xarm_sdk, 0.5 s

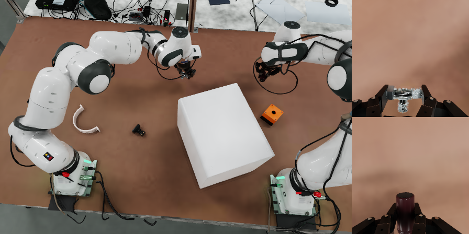R 572 -417 78, -2 1 -100, -17 -99 0, 31. L 548 21 77, 11 -11 -99, -53 -84 4, 58. Camera -229 21 1134, 43 3 -90, 8 -100 1
right.set_servo_cartesian([572.2, -417.4, 78.2, -179.8, 1.4, -9.9])
right.set_gripper_position(294)
left.set_servo_cartesian([547.6, 21.0, 76.8, 177.9, -8.5, -32.0])
left.set_gripper_position(548)

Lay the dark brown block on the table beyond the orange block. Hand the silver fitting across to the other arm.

right.set_servo_cartesian([563.2, -473.2, 55.4, -180.0, 0.3, -9.4])
right.set_gripper_position(1)
left.set_servo_cartesian([550.9, -18.9, 50.7, 179.9, -8.2, -38.7])
left.set_gripper_position(164)
